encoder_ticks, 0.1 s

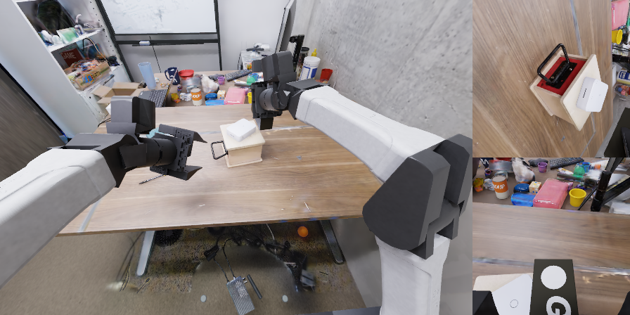R joints 20 124 121 -27 13 7, 579 -80 215, 87 7 -49, 9 -100 1, 35. L joints -8 87 73 -29 12 -80, 406 115 207, 68 -30 -67, 61 -27 74, 69. Camera 71 42 542, 69 -5 -73, -8 -100 -1
2274,3459,3427,1740,2198,2124,35,1959,3037,2876,1716,2180,1143,69

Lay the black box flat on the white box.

2314,3581,3583,1716,2227,2146,29,1959,3037,2876,1716,2180,1143,70
